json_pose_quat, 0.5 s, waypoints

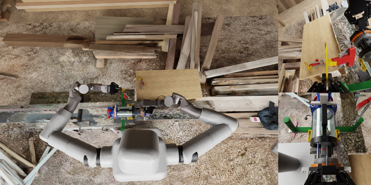R 299 -45 248, 2 65 -76, 100 -2 1, 26. L 441 127 303, 9 -87 -48, -93 10 -36, 4. Camera 55 -8 1349, 32 0 -95, -3 -100 -1
{"right": {"position": [0.299, -0.045, 0.248], "rotation": [0.238, -0.669, -0.659, -0.248], "gripper": 0.026}, "left": {"position": [0.441, 0.127, 0.303], "rotation": [0.255, 0.505, -0.695, 0.443], "gripper": 0.004}}

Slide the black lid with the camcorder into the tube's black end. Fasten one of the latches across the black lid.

{"right": {"position": [0.294, -0.013, 0.243], "rotation": [0.241, -0.667, -0.660, -0.246], "gripper": 0.000}, "left": {"position": [0.442, 0.127, 0.303], "rotation": [0.255, 0.505, -0.695, 0.444], "gripper": 0.000}}
